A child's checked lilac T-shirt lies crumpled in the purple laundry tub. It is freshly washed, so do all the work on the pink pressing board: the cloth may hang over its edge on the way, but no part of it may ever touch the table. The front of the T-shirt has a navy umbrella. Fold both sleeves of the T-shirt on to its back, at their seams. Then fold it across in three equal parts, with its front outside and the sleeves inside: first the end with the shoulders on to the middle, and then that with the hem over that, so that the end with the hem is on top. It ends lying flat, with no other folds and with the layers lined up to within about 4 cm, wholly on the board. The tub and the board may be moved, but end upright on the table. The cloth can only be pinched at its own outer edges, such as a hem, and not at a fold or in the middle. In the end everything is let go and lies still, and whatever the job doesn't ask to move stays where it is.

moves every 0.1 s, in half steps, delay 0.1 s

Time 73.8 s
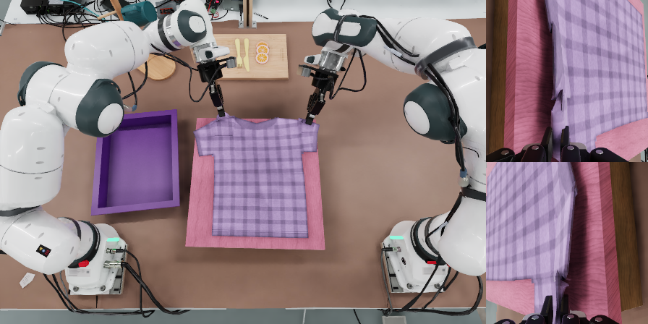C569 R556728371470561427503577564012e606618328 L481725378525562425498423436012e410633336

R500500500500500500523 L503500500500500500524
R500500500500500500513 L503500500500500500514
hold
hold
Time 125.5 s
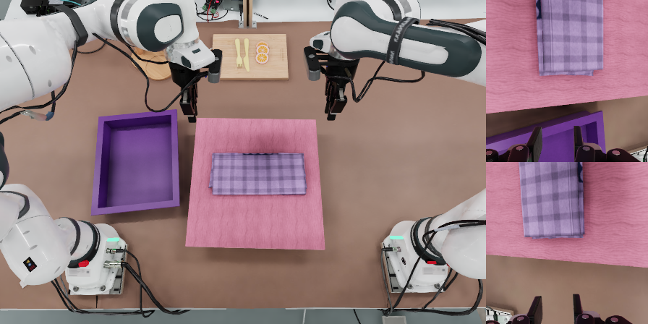C569 R562687355500591458503542591032e629589290 L463687355501591458500458409032e392592292

R500504503
R500504503
R500504503
R499504504
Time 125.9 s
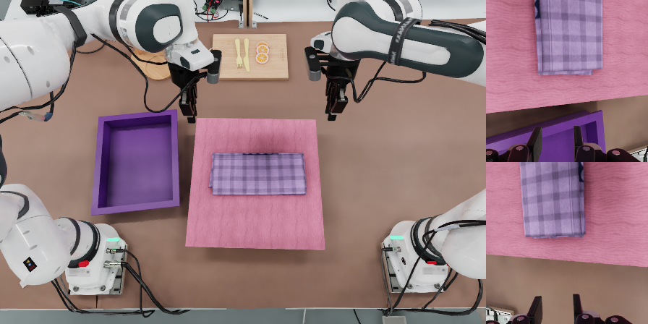C569 R563687354500591459503541591032e629589290 L463687354501591458499458409032e392592291

R499502504
R499502504
R499502504
R499502504
R499502504
R499502504
R499502504
R499502504
R499502504
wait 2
R497498503
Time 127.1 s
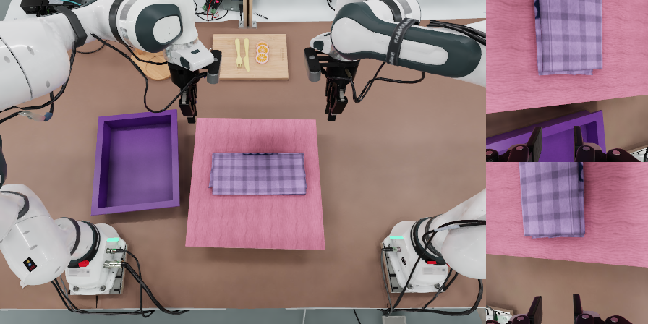C569 R563687355500591458502542591032e629589290 L463687354501591458499458409032e392592291

R499496501
hold
hold
hold
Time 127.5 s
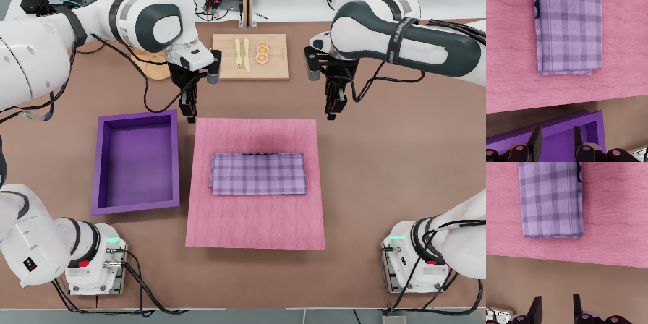C569 R562687355500591459502541591032e629589290 L463687354501591458499458409032e392592291

hold
hold
hold
hold
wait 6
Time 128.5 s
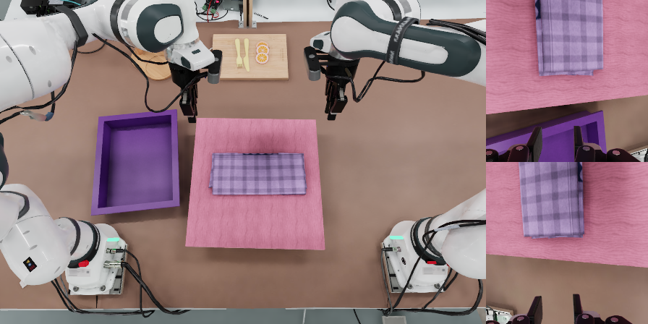C569 R562687355500591458502542591032e629589290 L463687355501591458499458409032e392592292

hold
hold
hold
hold
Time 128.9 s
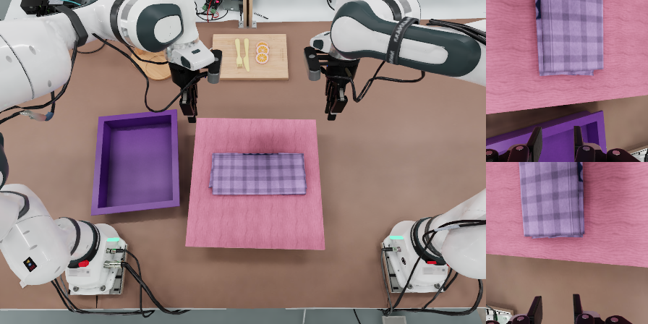C569 R563687355500591458502542591032e629589290 L463687355501591458499458409032e392592292

done
